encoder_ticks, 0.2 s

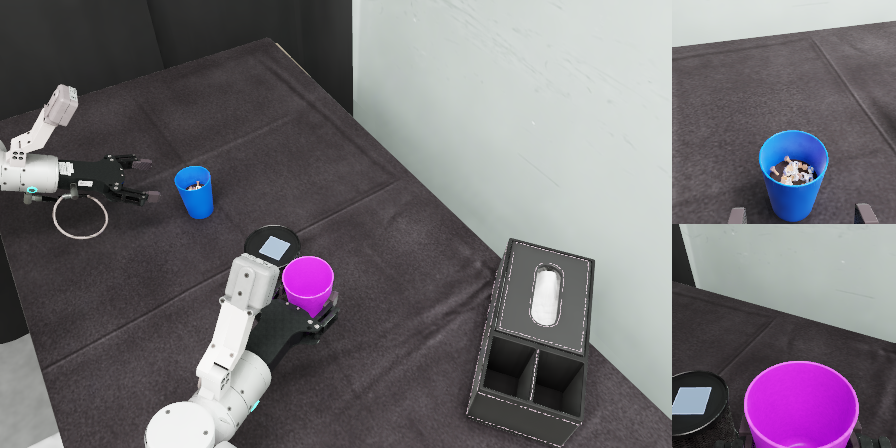R joints -1 39 -19 -112 34 17 3, 493 -113 161, 81 53 -25, 54 -84 0, 57. L joints 30 62 13 -126 -51 3 26, 389 252 102, 89 -15 -43, -17 -99 0, 72. Camera 311 -484 773, 33 56 -76, 86 -51 0
2033,2488,1832,774,2439,2243,2080,57,2394,2749,2199,613,1471,2082,2346,72

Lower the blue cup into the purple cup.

2047,2481,1818,780,2434,2248,2082,40,2364,2734,2215,629,1474,2094,2337,72
